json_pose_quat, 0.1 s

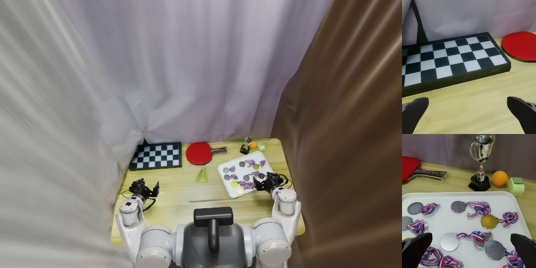R 354 -307 141, 77 20 -60, 26 -96 1, 82. L 357 301 151, 79 -23 -57, -28 -96 0, 82. Camera -107 40 1319, 54 -2 -84, -6 -100 -1
{"right": {"position": [0.354, -0.307, 0.141], "rotation": [0.055, -0.887, -0.122, -0.442], "gripper": 0.082}, "left": {"position": [0.357, 0.301, 0.151], "rotation": [0.064, 0.879, -0.124, 0.457], "gripper": 0.082}}

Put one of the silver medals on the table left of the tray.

{"right": {"position": [0.358, -0.302, 0.139], "rotation": [0.060, -0.885, -0.164, -0.432]}}
